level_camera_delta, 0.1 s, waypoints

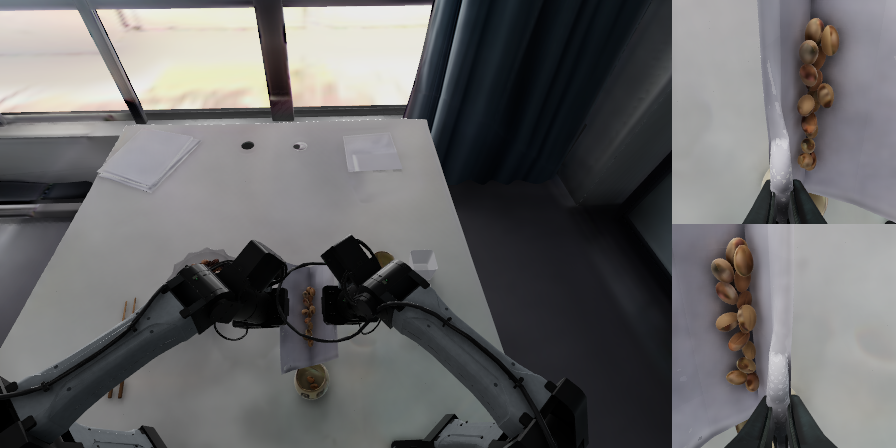R 1 665 312, -33 91 27, 94 30 14, 8. L -111 667 308, 30 91 30, 95 -29 -8, 8. Camera 857, 0 78 63, 100 0 0

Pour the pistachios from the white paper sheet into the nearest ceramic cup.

R505496478522502499492 L498494477521497502492
